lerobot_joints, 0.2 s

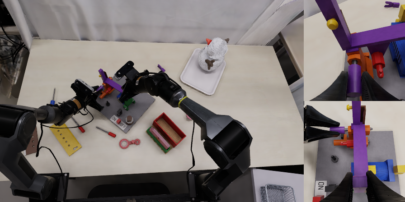R joints 39 107 -81 14 35 -22, 363 25 182, 36 45 -82, 79 -62 1, 15. L joints -11 111 -34 32 -46 -4, 395 152 85, 73 -49 -48, -61 -78 -14, 15. Camera -3 0 859, 41 -11 -91, -2 -99 11
{"right_j1.pos": 38.6, "right_j2.pos": 107.3, "right_j3.pos": -80.6, "right_j4.pos": 14.0, "right_j5.pos": 34.8, "right_j6.pos": -22.3, "right_grip.pos": 15, "left_j1.pos": -11.4, "left_j2.pos": 110.7, "left_j3.pos": -33.5, "left_j4.pos": 32.3, "left_j5.pos": -46.0, "left_j6.pos": -3.9, "left_grip.pos": 15}

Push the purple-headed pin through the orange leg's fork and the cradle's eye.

{"right_j1.pos": 38.6, "right_j2.pos": 107.3, "right_j3.pos": -80.6, "right_j4.pos": 14.0, "right_j5.pos": 34.8, "right_j6.pos": -22.3, "right_grip.pos": 0, "left_j1.pos": -12.2, "left_j2.pos": 111.9, "left_j3.pos": -35.4, "left_j4.pos": 32.2, "left_j5.pos": -46.2, "left_j6.pos": -4.3, "left_grip.pos": 0}
